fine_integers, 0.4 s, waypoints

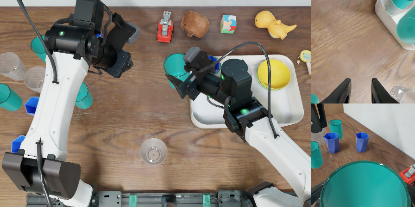R 361 -16 257, 62 72 -31, 77 -63 7, 73. L 367 124 267, 26 -42 -87, -62 -76 19, 22. Camera 35 51 906, 32 -1 -95, -1 -100 1
36080,-1644,25732,-19888,-10009,-14949,7291,36676,12404,26717,26144,-8555,5522,2210

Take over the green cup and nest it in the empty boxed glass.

39860,-16690,25402,-19095,-9159,-15328,6006,41736,27605,20341,28321,-6000,6036,3780
